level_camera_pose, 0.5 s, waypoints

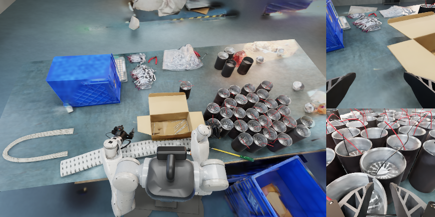R 409 1136 510, 73 54 42, 49 1 -87, 29. L -258 1120 498, 23 56 79, 96 2 -29, 82. Camera 1288, 0 86 51, 100 0 0
R602784377573554542549501413029 L436780374523556579596502471082

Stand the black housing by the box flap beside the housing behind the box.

R603788377573555541549501413000
